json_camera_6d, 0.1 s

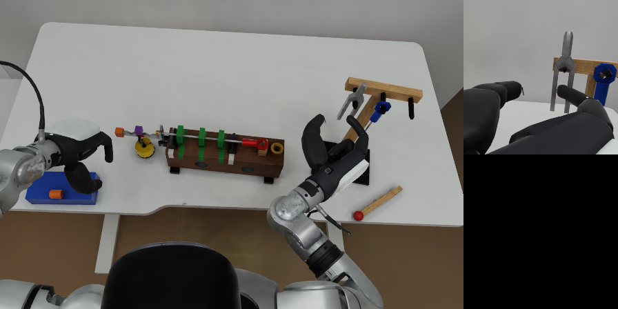R 212 -65 746, 1 -94 33, 100 0 -3, 42, tips -10 81 195, -13 142 197, -17 98 120, -37 101 116, -58 102 120. L -272 33 780, 14 50 85, 25 -85 46, 45, tips -6 74 201, -4 133 205, 5 92 125, 26 97 121, 46 100 126. Camera 868, 5 -45 -89
{"right": {"position": [0.212, -0.065, 0.746], "rotation": [-0.023, -0.329, -0.944, 1.000, 0.003, -0.025], "gripper": 0.042, "thumb": [-0.010, 0.081, 0.195], "index": [-0.013, 0.142, 0.197], "middle": [-0.017, 0.098, 0.120], "ring": [-0.037, 0.101, 0.116], "little": [-0.058, 0.102, 0.120]}, "left": {"position": [-0.272, 0.033, 0.780], "rotation": [-0.958, -0.147, 0.247, 0.249, -0.854, 0.457], "gripper": 0.045, "thumb": [-0.006, 0.074, 0.201], "index": [-0.004, 0.133, 0.205], "middle": [0.005, 0.092, 0.125], "ring": [0.026, 0.097, 0.121], "little": [0.046, 0.100, 0.126]}}

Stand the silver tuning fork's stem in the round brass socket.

{"right": {"position": [0.224, -0.066, 0.741], "rotation": [-0.016, -0.310, -0.951, 0.997, 0.062, -0.037], "gripper": 0.042, "thumb": [-0.010, 0.082, 0.194], "index": [-0.013, 0.142, 0.197], "middle": [-0.017, 0.098, 0.120], "ring": [-0.037, 0.101, 0.116], "little": [-0.058, 0.102, 0.120]}, "left": {"position": [-0.272, 0.033, 0.780], "rotation": [-0.958, -0.146, 0.247, 0.248, -0.854, 0.457], "gripper": 0.050, "thumb": [-0.006, 0.074, 0.201], "index": [-0.005, 0.132, 0.205], "middle": [0.005, 0.092, 0.125], "ring": [0.026, 0.097, 0.121], "little": [0.046, 0.101, 0.126]}}
